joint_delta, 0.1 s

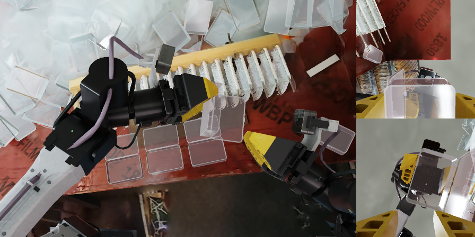R joints 49 63 9 76 -10 84, 183 -53 286, 47 80 38, 34 23 -91, 33. L joints -31 69 56 -7 42 -68, 256 29 300, 26 -93 -26, -6 -29 95, 58. Camera -4 -4 933, 32 12 -94, 4 -99 -12

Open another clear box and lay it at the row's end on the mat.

R520513500495530595499 L499493469529463556486
